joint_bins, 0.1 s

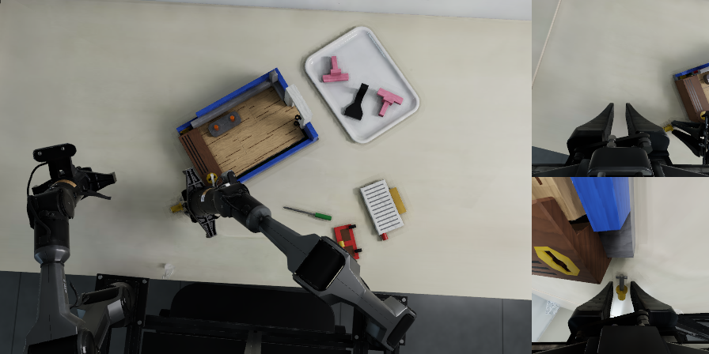R joints 56 130 -87 41 31 88, 231 168 19, -1 53 -85, -89 -39 -23, 30. L joints 17 73 -46 -3 46 4, 267 377 159, 39 10 -92, 24 -97 0, 22. Camera 127 -26 1315, 14 1 -99, 7 -100 0

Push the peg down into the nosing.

128 129 128 128 128 128 0 128 128 128 128 128 128 57
